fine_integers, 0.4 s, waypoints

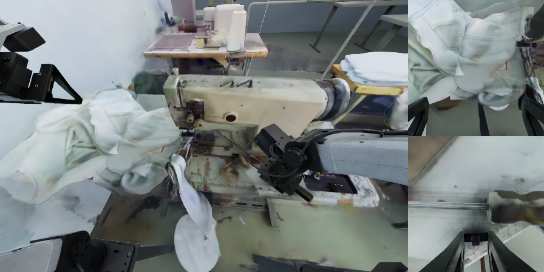R 242 -190 15, 12 -9 -99, -64 -77 -1, 27. L 271 354 322, 49 -1 -87, 0 -100 1, 98. Camera 61 5 476, 62 9 -78, 9 -100 -5
24229,-18958,1518,29017,-10529,2306,2710,27092,35418,32245,30300,-25,8023,9820

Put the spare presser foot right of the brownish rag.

24785,-19531,1698,28722,-10410,2951,2316,27093,35411,32250,30295,-28,8026,9820
